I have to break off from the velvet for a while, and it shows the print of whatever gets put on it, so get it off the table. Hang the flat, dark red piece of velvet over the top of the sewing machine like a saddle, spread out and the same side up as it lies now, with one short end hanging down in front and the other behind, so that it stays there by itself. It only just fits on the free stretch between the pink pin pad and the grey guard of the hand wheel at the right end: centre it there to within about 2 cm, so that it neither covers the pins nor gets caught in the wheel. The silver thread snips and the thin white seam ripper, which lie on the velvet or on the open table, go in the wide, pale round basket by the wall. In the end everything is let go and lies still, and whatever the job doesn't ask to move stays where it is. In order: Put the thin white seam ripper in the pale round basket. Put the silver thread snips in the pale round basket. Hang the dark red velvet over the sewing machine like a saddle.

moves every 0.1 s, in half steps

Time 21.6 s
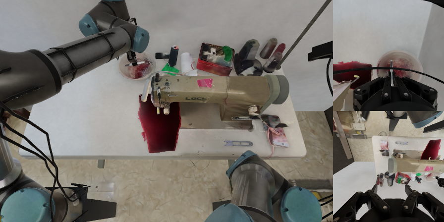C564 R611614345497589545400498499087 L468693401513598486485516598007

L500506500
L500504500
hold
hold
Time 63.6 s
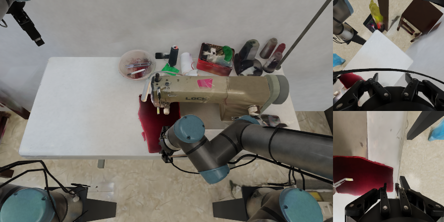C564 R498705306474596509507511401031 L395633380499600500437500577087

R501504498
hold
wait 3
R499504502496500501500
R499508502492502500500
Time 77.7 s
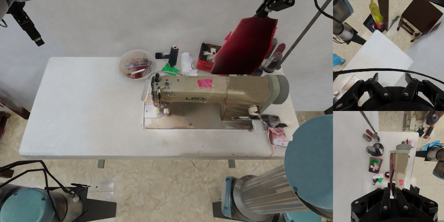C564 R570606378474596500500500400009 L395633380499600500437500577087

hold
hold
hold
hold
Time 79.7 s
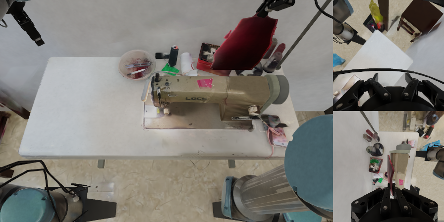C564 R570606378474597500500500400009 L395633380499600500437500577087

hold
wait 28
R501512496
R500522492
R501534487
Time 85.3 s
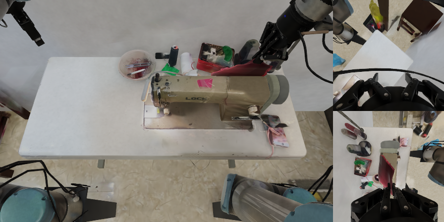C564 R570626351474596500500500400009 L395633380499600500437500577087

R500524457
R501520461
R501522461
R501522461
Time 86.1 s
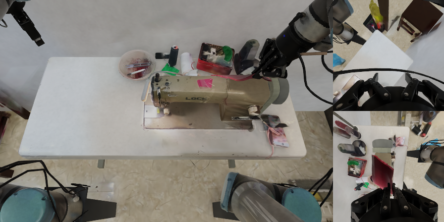C564 R570631341474596500500500400009 L395633380499600500437500577087

R502526458
R501522463
R502526465
R500530467
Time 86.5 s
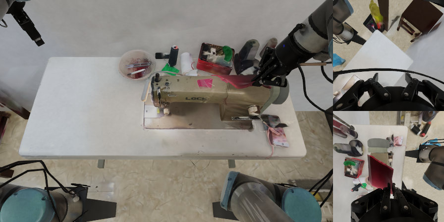C564 R570634337474596500500500400009 L395633380499600500437500577087

R500532467
R501536469
R501536469
R501538469
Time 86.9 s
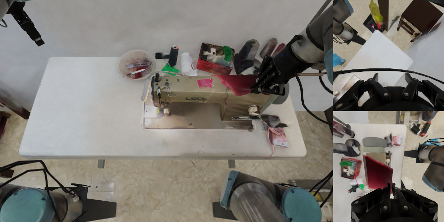C564 R570638333474596500500500400009 L395633380499600500437500577087

R501538469
R501534471
R500536473
R501538477502502500492
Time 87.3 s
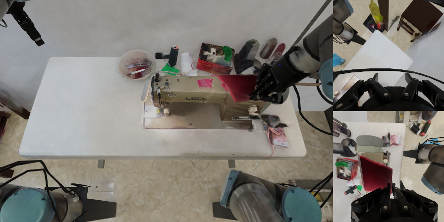C564 R570643329474596500500500400009 L395633380499600500437500577087

R501540477
R501542479
R501544479
R501544479504500499492
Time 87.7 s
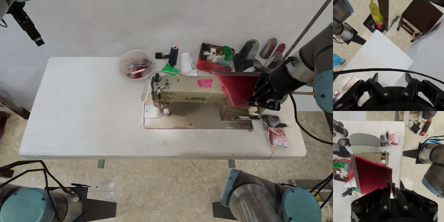C564 R570648326474597500500500400009 L395633380499600500437500577087

R501544479
R500538482
R501540485
R500540490504500501492
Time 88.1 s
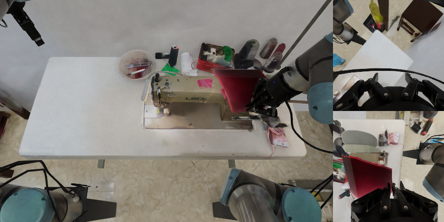C564 R570652324474597502500502400009 L395633380499600500437500577087

R501544494506500501492
R499546496508500500492
R499548496508500500492
R500548498508500500492
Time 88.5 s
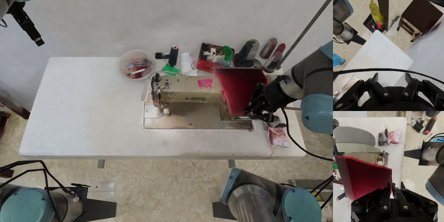C564 R570658323474597504500504400009 L395633380499600500437500577087

R500544498506500501492
R500542498
R500532498
R500528500504500499492
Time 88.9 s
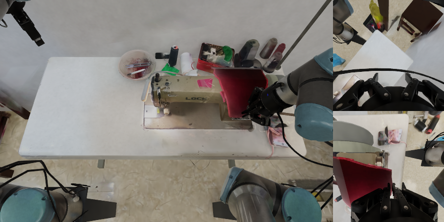C564 R570663323474596506500506400009 L395633380499600500437500577087

R501526504506500501492
R499524506506500501492
R499524506506500501492
R499522506506500501492
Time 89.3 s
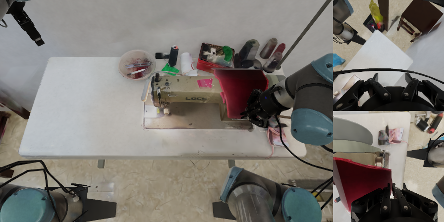C564 R570666324474596508500509400009 L395633380499600500437500577087

R499522506
R499520506506500499492
R499518506
R499516506
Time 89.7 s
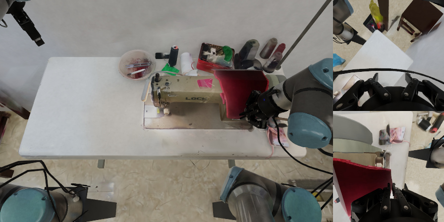C564 R570668324474596510500511401009 L395633380499600500437500577087

R499514504504500501492
R499512504
R499512504
R501510504
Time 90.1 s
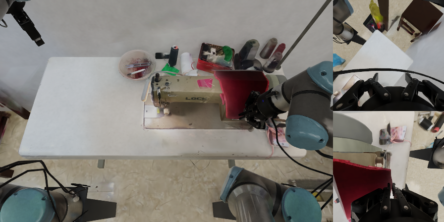C564 R570670325474596511500512401009 L395633380499600500437500577087

R501510504
R501508504502500500492
R501508504
R499508502
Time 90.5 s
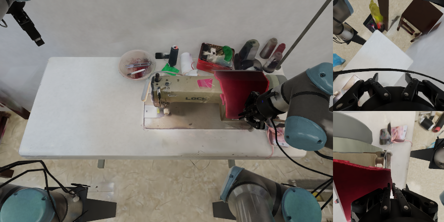C564 R570671325474596512500513401009 L395633380499600500437500577087

R499508502502500500492
R499508502
R499508502
R500508502
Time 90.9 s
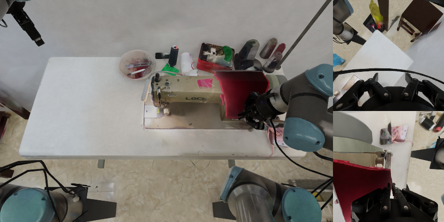C564 R570672325474596513500513401009 L395633380499600500437500577087

R500508502
R500508502
R499508502
R499506502
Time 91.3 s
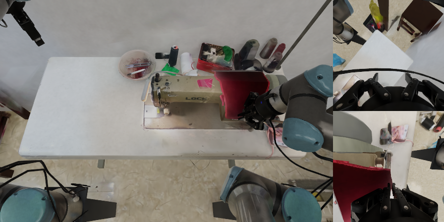C564 R570673326474596513500513401009 L395633380499600500437500577087

R499504502
hold
hold
hold
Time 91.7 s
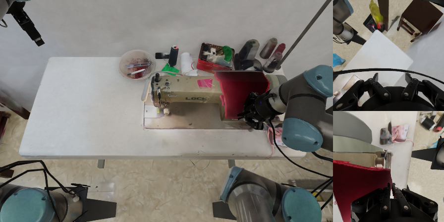C564 R570673326474596513500513401009 L395633380499600500437500577087

hold
R500500500502500500514
R500500500502500500514
R500500500502500500514
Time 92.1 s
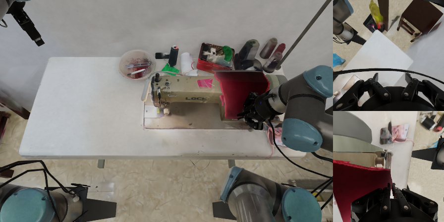C564 R570673326474596513500514401009 L395633380499600500437500577087

R502498500500500500514
R502498500500500500513
hold
hold
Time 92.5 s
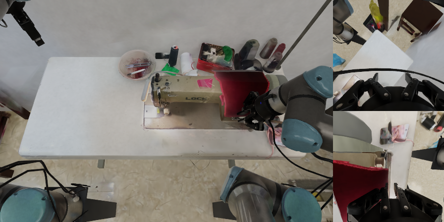C564 R570673326474596513500514401023 L395633380499600500437500577087

hold
hold
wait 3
R500480492
R498462484
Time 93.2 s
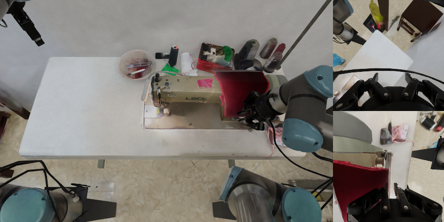C564 R570672325474596513500514401023 L395633380499600500437500577087

R496422474490500500500
R491390469480500501500
R481360474475500500535
R471338480473500500535
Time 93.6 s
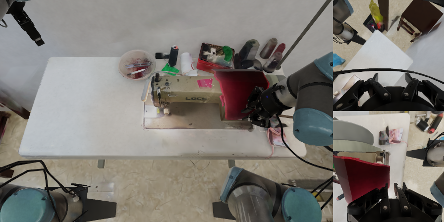C564 R569660323474596507500508400023 L395633380499600500437500577087

R460330495479500499540
R450324508485500499540
R459366510492500500540
R455372517496500499540
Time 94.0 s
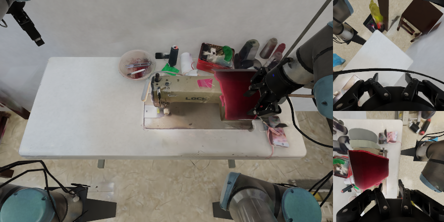C564 R564641323474597501500501400060 L395633380499600500437500577087

R452376522498500500530
R461404518498500500525
R472432513500500500522
R483462506500500500512
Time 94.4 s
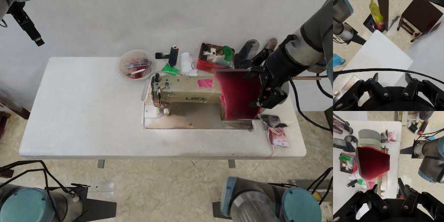C564 R560628325474597500500500400087 L395633380499600500437500577087

R490482502
R494492501
R496496501
hold
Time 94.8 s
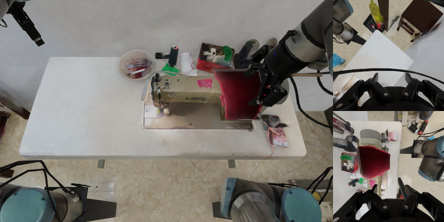C564 R559627325474597500500500400088 L395633380499600500437500577087

hold
hold
hold
hold
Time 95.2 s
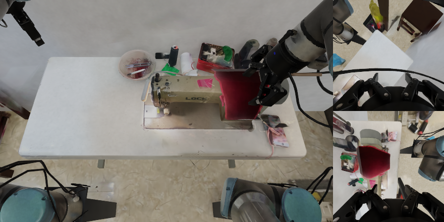C564 R559627325474597500500500400088 L395633380499600500437500577087

hold
hold
hold
hold
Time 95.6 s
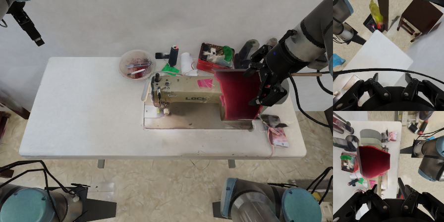C564 R559627325474597500500500400088 L395633380499600500437500577087

hold
hold
hold
hold
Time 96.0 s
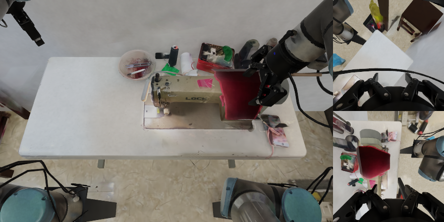C564 R559627325474597500500500400088 L395633380499600500437500577087

done
